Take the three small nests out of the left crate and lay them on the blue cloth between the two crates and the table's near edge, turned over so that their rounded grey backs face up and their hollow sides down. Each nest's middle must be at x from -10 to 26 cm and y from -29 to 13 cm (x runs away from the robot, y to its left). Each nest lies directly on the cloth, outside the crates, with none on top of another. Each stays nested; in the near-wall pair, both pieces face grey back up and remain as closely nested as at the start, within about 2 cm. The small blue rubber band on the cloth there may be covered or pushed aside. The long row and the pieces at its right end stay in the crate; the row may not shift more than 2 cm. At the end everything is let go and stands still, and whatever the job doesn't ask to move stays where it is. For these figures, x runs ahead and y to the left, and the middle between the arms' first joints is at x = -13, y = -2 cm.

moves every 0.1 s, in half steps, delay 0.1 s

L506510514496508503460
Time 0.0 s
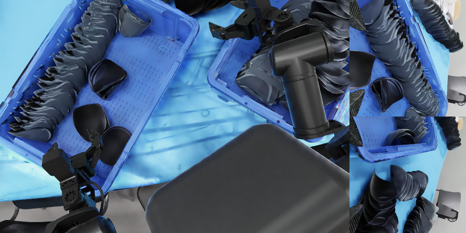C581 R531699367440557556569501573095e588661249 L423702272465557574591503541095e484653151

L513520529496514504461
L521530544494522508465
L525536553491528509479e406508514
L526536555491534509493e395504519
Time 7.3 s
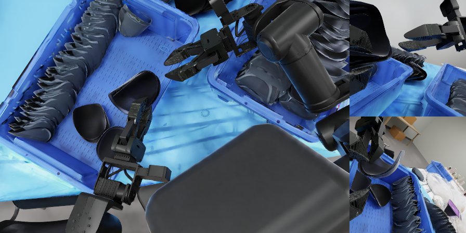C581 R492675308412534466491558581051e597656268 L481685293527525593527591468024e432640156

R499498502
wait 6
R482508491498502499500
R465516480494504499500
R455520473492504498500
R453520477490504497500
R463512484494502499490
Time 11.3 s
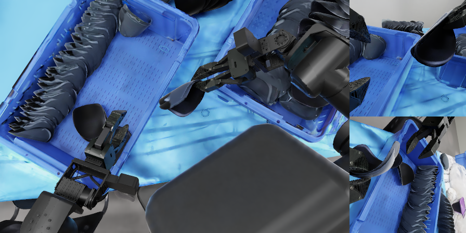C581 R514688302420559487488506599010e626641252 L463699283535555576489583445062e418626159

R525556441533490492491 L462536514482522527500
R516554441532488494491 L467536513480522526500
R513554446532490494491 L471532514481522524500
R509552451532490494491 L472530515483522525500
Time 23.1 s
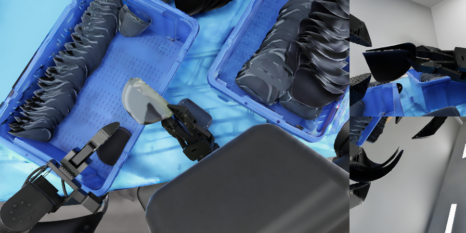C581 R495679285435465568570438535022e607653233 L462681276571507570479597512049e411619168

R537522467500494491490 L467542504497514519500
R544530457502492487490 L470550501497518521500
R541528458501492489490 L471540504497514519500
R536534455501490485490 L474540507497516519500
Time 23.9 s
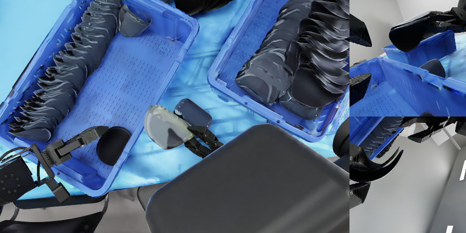C581 R507690271423475559555427541022e619646233 L451698275580531551457589514049e410623181

R515550456509480473490 L477544506492526525500
R511550461508480475490 L478542509492528525500
R503548463510480476490 L480538508492530525500
R500546469511480474490 L482536509493530523500
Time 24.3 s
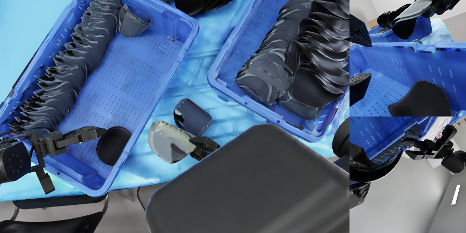C581 R509700262411488545532415542022e623643236 L446710275581551529443580519049e410624194

R495544475512480477490 L483534507493528523500
R493540479513480478490 L485534504492530525500
R488542483514482476490 L487532505493530523500
R486540484513482478490 L488530505493530523500
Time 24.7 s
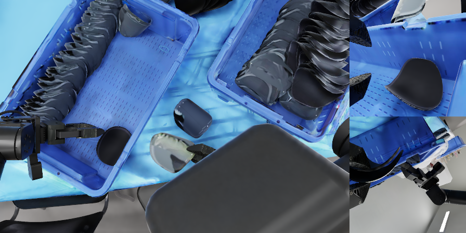C581 R508710257405502531510408537022e624642240 L442717275575566509435570529049e412624207

R482538487515482478490 L487530503491532522500
R480538490518482478490 L487528503491532522500
R478536496517482479490 L487528503493532523500
R475536497517484479490 L487526500496532522500
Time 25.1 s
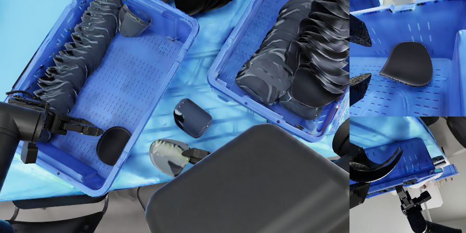C581 R505718255403514521493404529022e624643242 L440723275564576492431562538049e415623217

R475534501518486482490 L489524499495530520500
R476524499515488487490 L492518498494526517500
R481522502512490488490 L493514501496520513500
R488512501506494492490 L496508500498510508500
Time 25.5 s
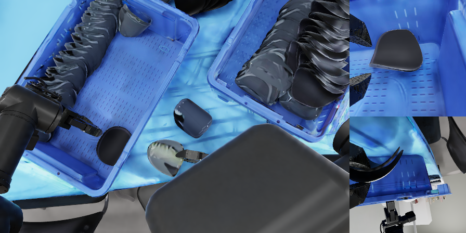C581 R500725254404525513477404516022e622645245 L437728275549584477433553551049e420623226

R490508502505496494490 L496506498499510506500
R488510501507496495490 L496508498498512508500
R487510503507496495490 L499508502498512508500
R488512501507496495490 L497506501497510505500
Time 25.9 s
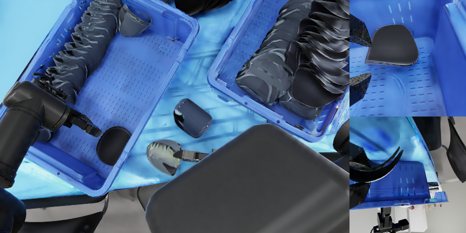C581 R499727255405528511473404512022e621646246 L436730274544586473433551555049e421623228

R490512502507494495490 L496506498497510505500
R490512502505494494490 L496508498498510508500
R492508503504496496490 L498504499499508506500
R496502500
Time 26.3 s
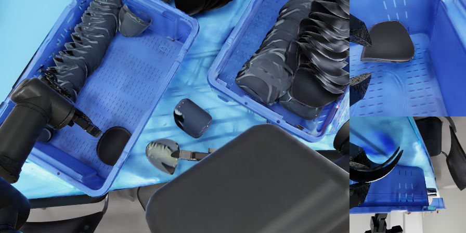C581 R497729255406532509469405507022e619647247 L435731274538587469435549558049e423623230

hold
hold
hold
R498500499500500500529 L513524491501500503500
R498500499500500500529 L526548484504500504500
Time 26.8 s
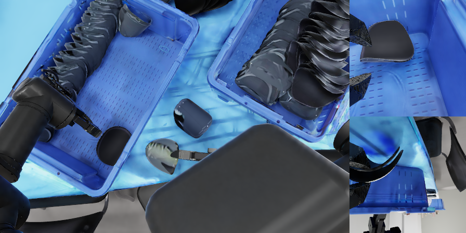C581 R497730255406532509469405506023e619647247 L435732274536588469434547559049e423623230

R498500499500500500525 L534552477504502502500
R500500500500500500511 L529544478504500502500
L516532486
L514524489
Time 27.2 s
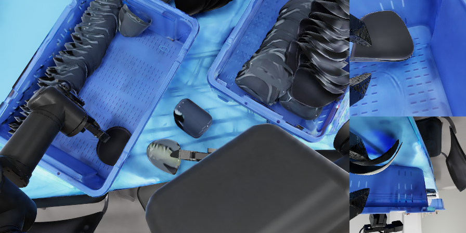C581 R497730255406532509469405506049e619647247 L439741271533590472434543561049e424627228

L507512495500500500460
L505504498500500500460
L503500499498500499460
L500500500498500499477
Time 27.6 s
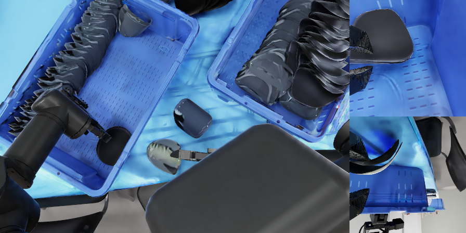C581 R497730255406532509469405506050e619647247 L440743270533590472433543561017e425628228

L504500497499498497490
L504500496501500498492
L504500496501500498492
L505500498498500499492
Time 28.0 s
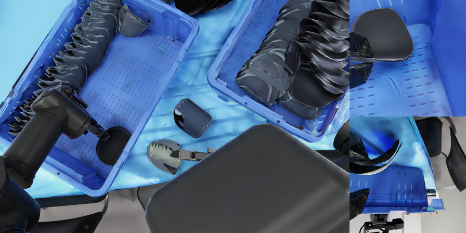C581 R497730255406532509469405506050e620647247 L440743270532591472433542561009e424628228

R519496498 L503486508501496494492
R538494496 L497470519504492488492
R559490493 L494454530506488483492
R571486492 L490450538509486482492
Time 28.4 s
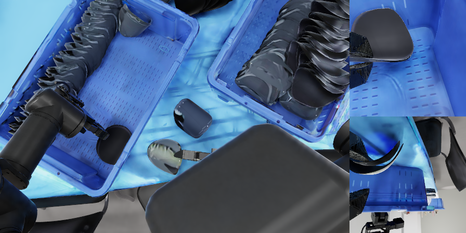C581 R503728255405531509469405506050e623644248 L440738273540588475434546559009e423627227

R555490493498502499500 L489464528508490488492
R538476499492506507500 L493460528509490487492
R528456507485510517500 L501446534508486479492
R517448511479512521500 L498440541511484478492
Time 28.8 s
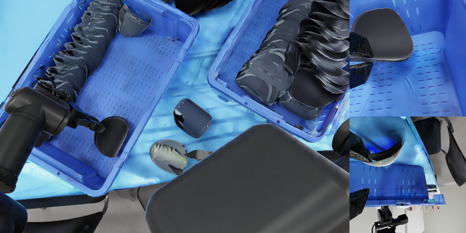C581 R510723255404528511474404510050e628639248 L440731278550585482435550557009e420624225

R504444515477514524500 L498442539511484478492
R495444520476514526500 L503444535511484478492
R492450521474514525500 L506446534511484478492
R490454524474514525500 L509446531511484478492
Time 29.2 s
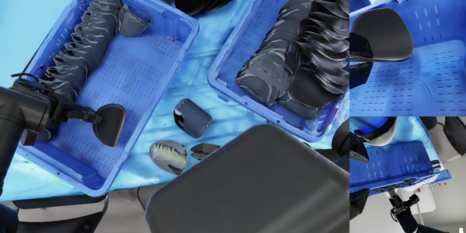C581 R511712258402513517493405529050e630637248 L441720285563577494437556554009e417622223

R488456525474514525500 L513448529510484476492
R486460529476514526500 L517452524510484476492
R483462530476514526500 L518454522509484478492
R482466531474514525500 L519454520509486478492
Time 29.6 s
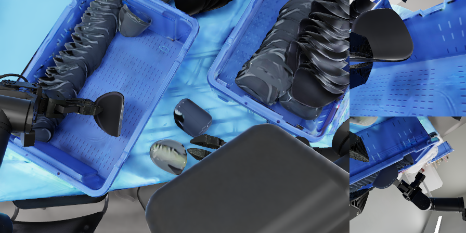C581 R508703263403498525514412546050e628639248 L444709291575566507441562551009e415621219

R482466531473514527500 L522454522511486478492
R482470531474514525500 L524456519511484478492
R481472529474512525500 L523456516509484478492
R480472528475512528500 L524458514509486478492
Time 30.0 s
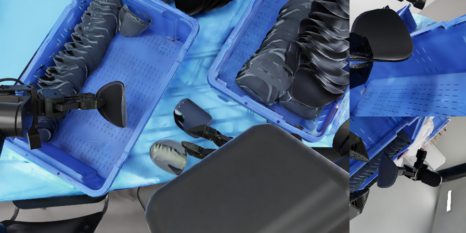C581 R505696269408487536534427560050e623643247 L449700295583552519446568550009e413622214

R480474531475512528500 L526458515510486476492
R480474531473512527500 L527460513510484476492
R480474531475512528500 L526462511509484478492
R481474529474510530500 L527460509509486478492
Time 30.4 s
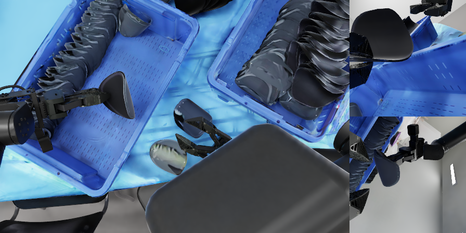C581 R502690275415477547552448568050e617649246 L454691299588537531452573549009e413624208

R483476530474510530500 L528460511509486478492
R484476528477510529500 L529462510509484478492
R485474526477508529500 L528462507511484478492
R487472527476508531500 L527462504509486478492
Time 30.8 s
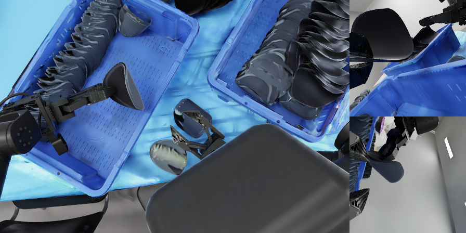C581 R499685280424469558565474571050e609653245 L460683301588520543459577549009e413627202

R489472528476508531500 L529464505509486478492
R490472524477506533500 L529464505510484476492
R491470522479504534500 L528464503510486476492
R493470523480502532500 L528466503509486478492
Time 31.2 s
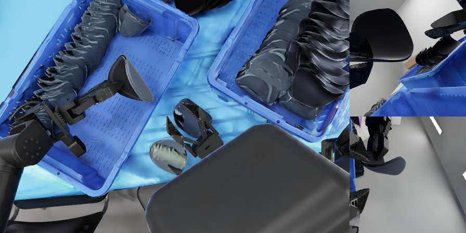C581 R497678286436463568571505570050e600657245 L467675303584501554467580551009e414632194

R497466521480502532500 L527464504509484478492
R498470517483502530500 L526466502509486478492
R498472513485500526500 L524470501508486479492
R498486508491500513500 L515482501505492489492
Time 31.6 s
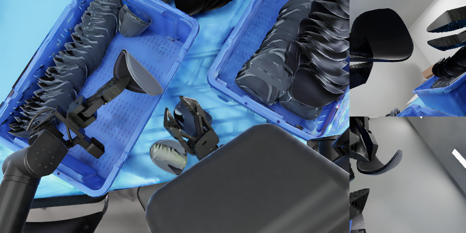C581 R497673290444460573569527568050e595659245 L471668304578487561473581552009e417635190

R497496501 L508494497
L497496501
L496496503
L497496501
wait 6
